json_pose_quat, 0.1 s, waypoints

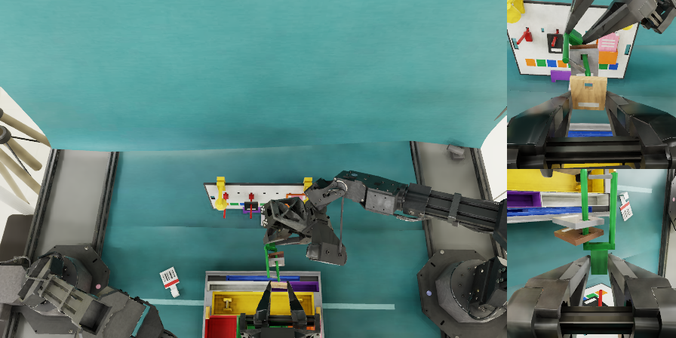R 78 -22 201, -30 57 -76, 1 80 60, 15. L -11 -35 175, 98 -1 -20, 0 -100 7, 29. Camera -147 -4 1031, 42 3 -91, 2 -100 -2
{"right": {"position": [0.078, -0.022, 0.201], "rotation": [0.145, 0.042, -0.938, -0.311], "gripper": 0.015}, "left": {"position": [-0.011, -0.035, 0.175], "rotation": [0.027, 0.773, 0.023, 0.633], "gripper": 0.029}}

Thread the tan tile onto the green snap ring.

{"right": {"position": [0.079, -0.022, 0.201], "rotation": [0.146, 0.043, -0.938, -0.311], "gripper": 0.000}, "left": {"position": [-0.003, -0.035, 0.182], "rotation": [0.030, 0.773, 0.033, 0.633], "gripper": 0.018}}
